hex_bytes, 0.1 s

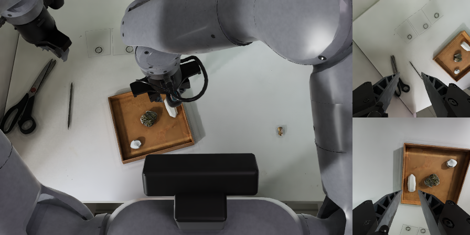R -71 798 379, 1 100 0, -94 1 -33, 33. L -309 718 446, 0 100 0, 83 0 -56, 48. Camera 856, -7 92 38, 100 7 0

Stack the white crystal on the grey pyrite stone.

80780882D8008008009E580080080080080080068F
